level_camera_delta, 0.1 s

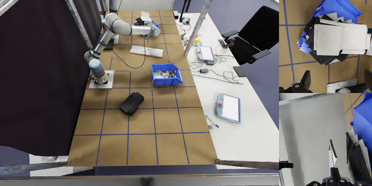R 97 788 1509, 9 2 100, -15 99 0, 1. L 54 598 1730, -9 96 -28, 5 -27 -96, 87. Camera 1018, -1 87 49, 100 1 0

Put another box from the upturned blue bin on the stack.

R535496435501499520499
